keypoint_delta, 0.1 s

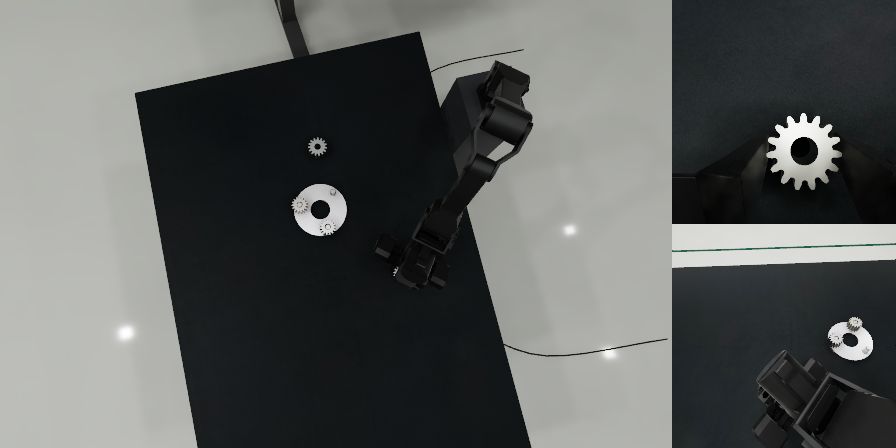R 171 1159 60, -21 89 -40, -89 0 46, 37. Camera 1185, 0 99 16, 100 0 0

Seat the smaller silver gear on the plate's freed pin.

R500484500465498516532499482
